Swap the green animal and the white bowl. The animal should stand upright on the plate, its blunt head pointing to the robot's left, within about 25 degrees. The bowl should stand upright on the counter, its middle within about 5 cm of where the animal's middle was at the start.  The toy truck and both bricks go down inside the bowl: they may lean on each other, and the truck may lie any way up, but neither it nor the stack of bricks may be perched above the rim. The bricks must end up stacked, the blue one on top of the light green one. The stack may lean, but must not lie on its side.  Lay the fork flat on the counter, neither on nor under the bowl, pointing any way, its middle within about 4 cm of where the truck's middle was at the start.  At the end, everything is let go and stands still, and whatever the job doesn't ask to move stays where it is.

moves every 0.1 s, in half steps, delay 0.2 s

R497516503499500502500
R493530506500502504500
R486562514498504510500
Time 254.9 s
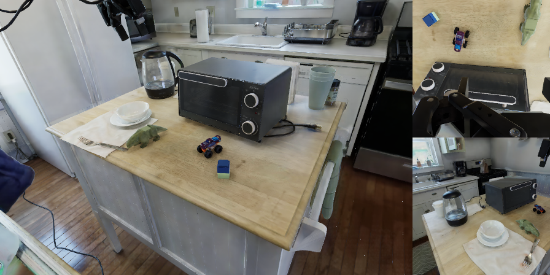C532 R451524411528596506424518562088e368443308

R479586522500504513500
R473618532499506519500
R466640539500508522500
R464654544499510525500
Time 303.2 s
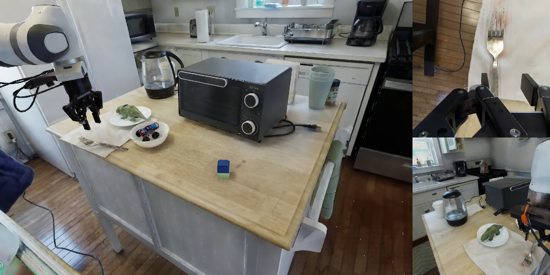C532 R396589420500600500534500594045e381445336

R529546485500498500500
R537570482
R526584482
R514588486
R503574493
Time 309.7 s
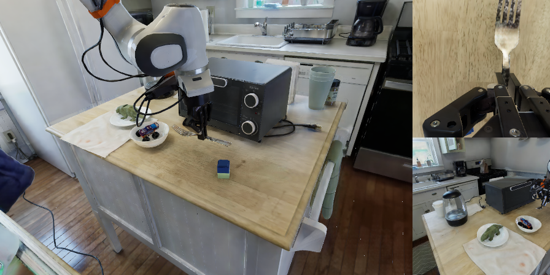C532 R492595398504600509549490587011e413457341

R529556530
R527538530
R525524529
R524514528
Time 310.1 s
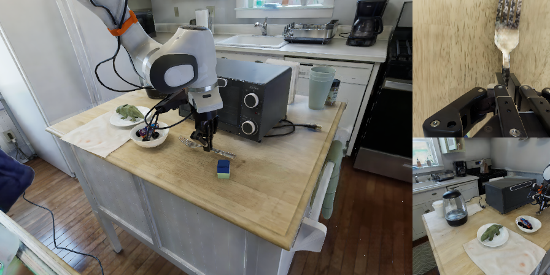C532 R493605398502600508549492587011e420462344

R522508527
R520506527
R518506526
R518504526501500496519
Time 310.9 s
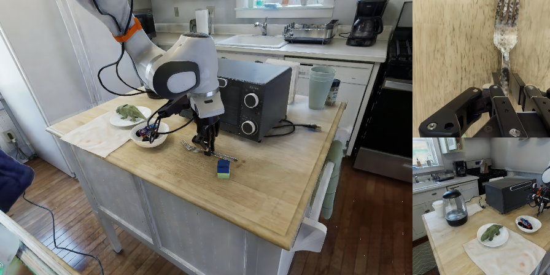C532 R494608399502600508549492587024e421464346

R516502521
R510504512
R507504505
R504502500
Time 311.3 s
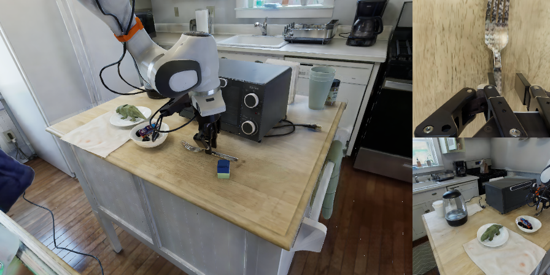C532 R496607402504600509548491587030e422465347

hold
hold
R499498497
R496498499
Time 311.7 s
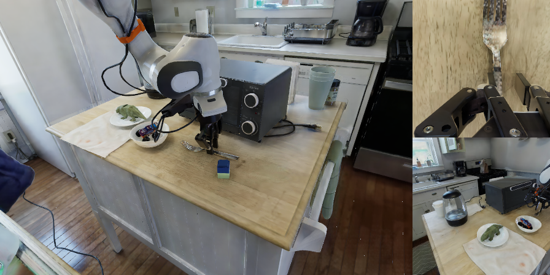C532 R497608402504600509548491587030e422466347

R496498499
R496498499
R496498499
R496498499
R496498499
R497482497
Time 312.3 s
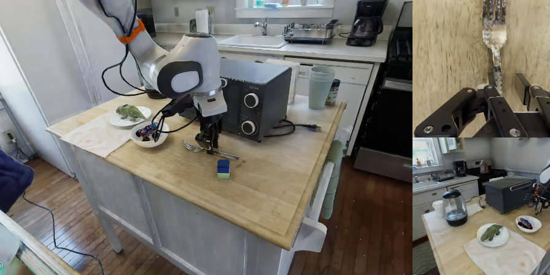C532 R497608402504600509548491587030e422466347

R496466494
R497438486500496500500
R497414475498494499500
R498400442493480502540
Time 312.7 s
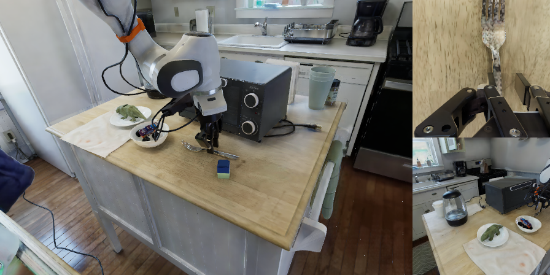C532 R498606403505599509549489587030e421464346

R503394412490468505540
R512402378485454505536
R519412358485446507527
R519438360485448507519
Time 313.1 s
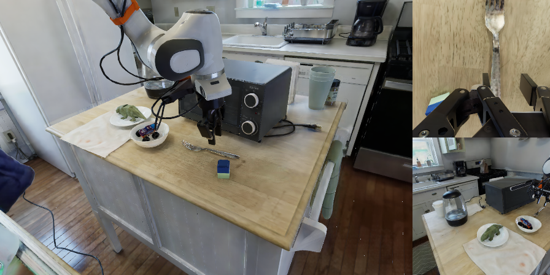C532 R500594398505600508543491590047e417460342

R515460371487450506510
R504492410490462505500
R494516442492472505500
R488518470494482504500
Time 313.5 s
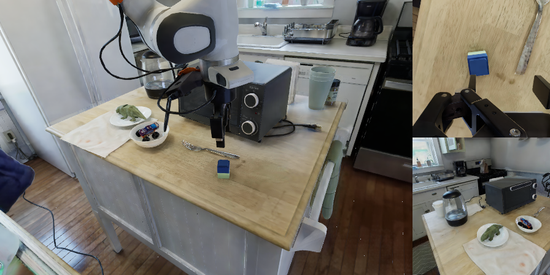C532 R505585378502600503521497598070e414455334

R489512483494486504500
R494506487495488502500
R498504489497490503500
R497504490497490503500
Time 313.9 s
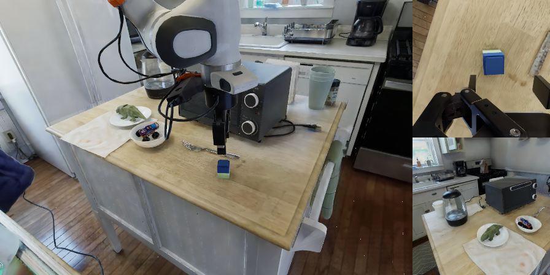C532 R504587375501600502517498598070e414455333

R497504490497490503500
R497502490497492501500
R499502491
R500500494
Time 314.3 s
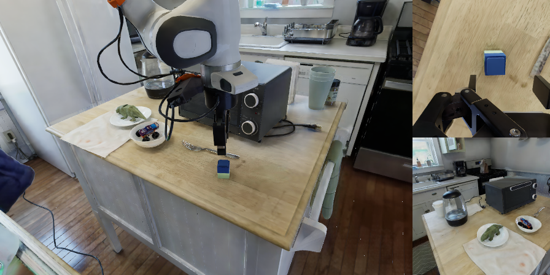C532 R504587375500600501515499599070e414455333

hold
hold
hold
hold
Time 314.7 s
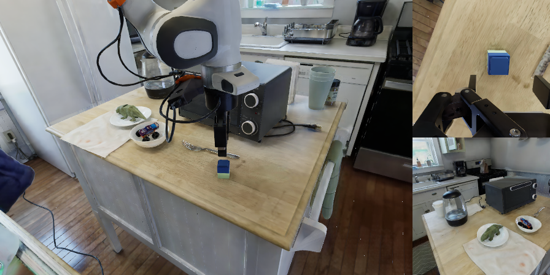C532 R504587374500600500513500599070e415455333

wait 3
R500512500
R500526500
R500552500
R504572501
R507578505
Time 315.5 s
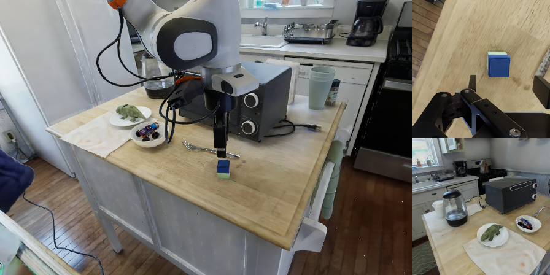C532 R503589373499600500513500599070e415455333

R509576505
R511562506
R512550507
R512534507
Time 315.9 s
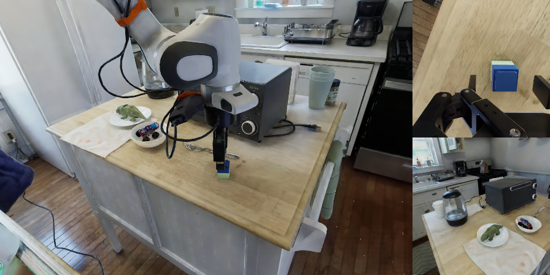C532 R502599373498600499512501599070e420459335

R514524508
R514514508
R516508508
R516504508
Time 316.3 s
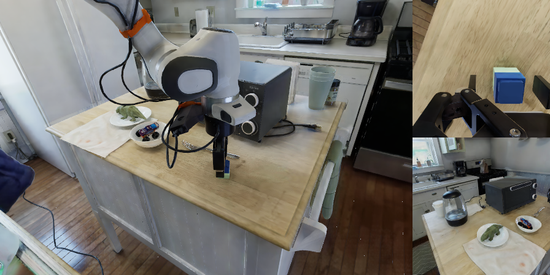C532 R502604373498600499512501599070e423461337

R516504508
R516504508501500496460
R516504508501500496460
R512504507501500496460
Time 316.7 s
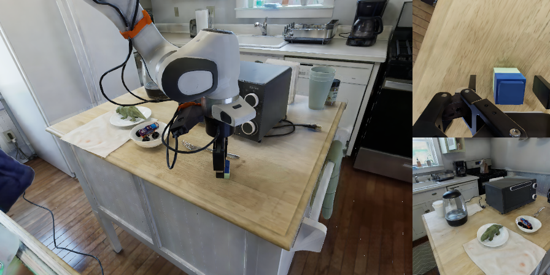C532 R502604373498600499512501599067e423461337

R509504505501500498460
R504504501501500498460
R502500501500500500461
R500500500500500500467
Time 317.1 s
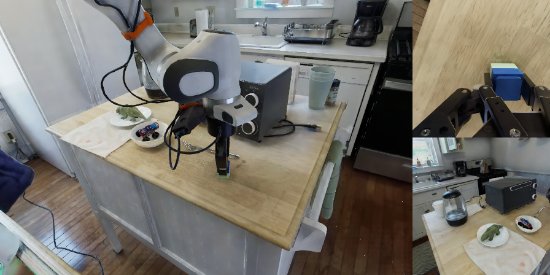C532 R504605374500600500512500599036e423462337

R500500500500500500467
R498500499500500500467
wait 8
R498484499
R498470499
R486444508500504500490
R475418516500508500490
R438410539499522502490
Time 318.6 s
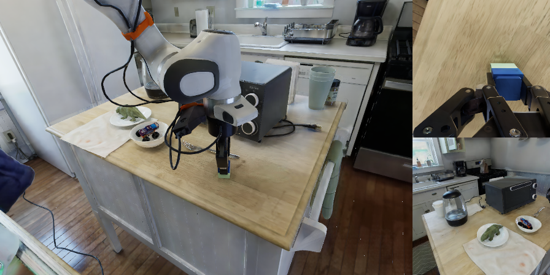C532 R504604374501600500512499599033e422461337

R404410556499534504490
R373420572499542504490
R356430576499548504490
R350440574499550504490
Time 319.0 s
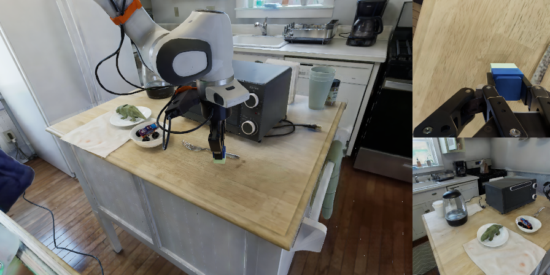C532 R499595382502600501520499598033e416457337

R349446571497552503490
R352456568497552503490
R354462569497552503490
R359470567497550503490
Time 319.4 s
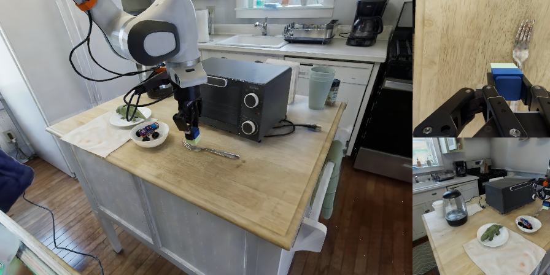C532 R477588399501600502545498589033e404451338

R366476565495550502490
R383484554496544500490
R399490545496540500490
R431502523496530500490
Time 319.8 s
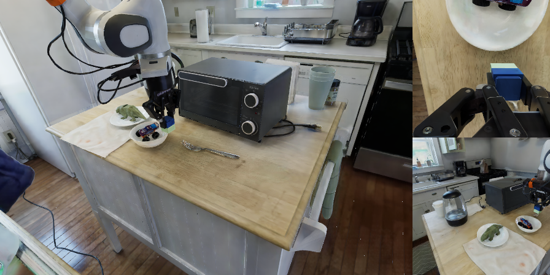C532 R460586411500600502562498579033e398449339

R457510505496522499490
R481508493496514499490
R495504492497510497490
R498500493499506497490
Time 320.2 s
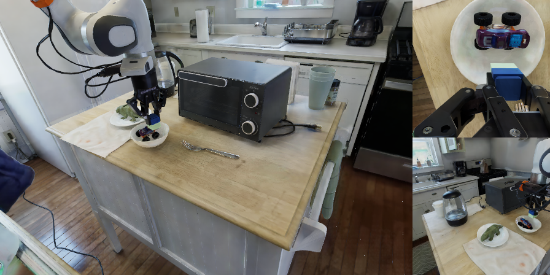C532 R449587417499600501571500570033e395449340

R500498496499506497490
R500498496
R500498496
R500498496
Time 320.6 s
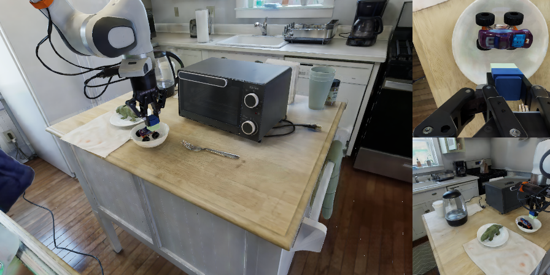C532 R448588416499600501572500569033e395449340

R499498497
hold
R499496497
R501496496
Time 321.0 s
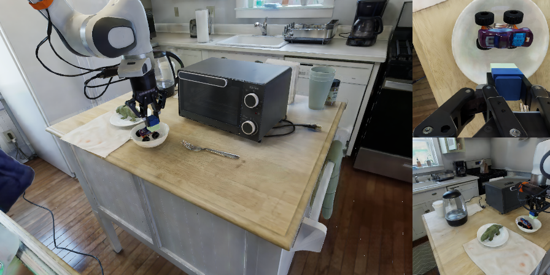C532 R448588416500600500573500568033e395449340

R501496496
R501496496
R501496498
hold
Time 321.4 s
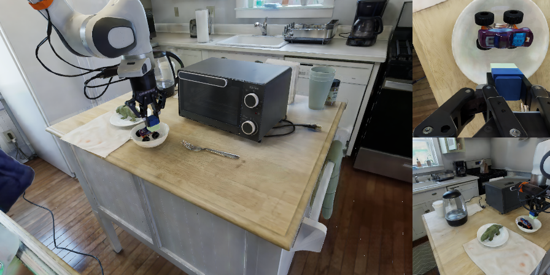C532 R448588416500600500574500567033e395449340

hold
hold
hold
hold
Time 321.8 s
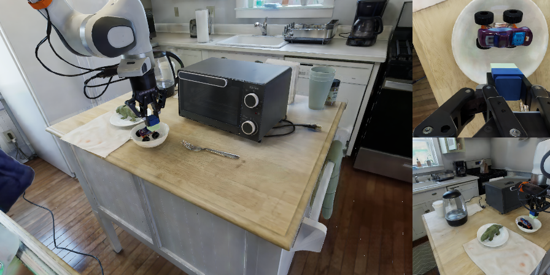C532 R448588416500600500574500568033e395449340

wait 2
R499516502500494500490
R499532502500490500490
R500552504500490500490
R500568504499490502490
R501568509499492502490
R502564511
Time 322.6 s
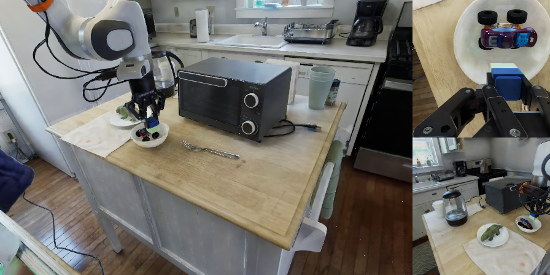C532 R448591415501600500572499569033e396450341

R501552515
R500544517
R502532518
R503522516
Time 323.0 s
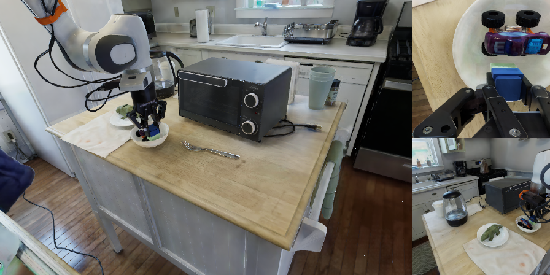C532 R447598415500600500571500570033e399452345

R505516515
R505512515
R505512515
R505512515
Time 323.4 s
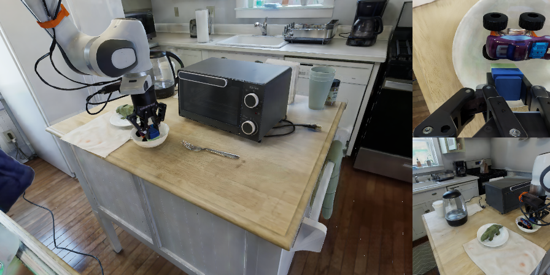C532 R447599416500600500571500571033e400453346

R506512513
R505510510
R504508506
R504504501
hold
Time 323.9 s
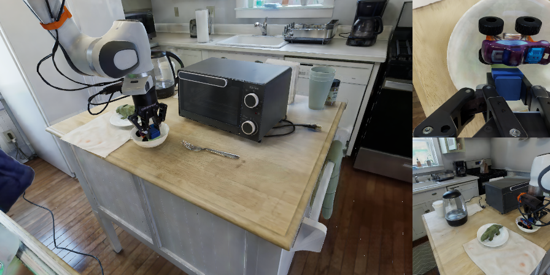C532 R447601417500600500570500571033e401454348

R501496496
R501496496
R499496497
R499496497
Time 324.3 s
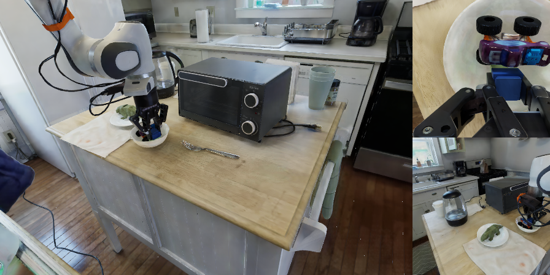C532 R447601418500600500570500571033e401454348

R498496499
R498496499
R499496497
R499496497
R499496497500502500514
R499496497500502500510
R498482499500502500510
R496468499
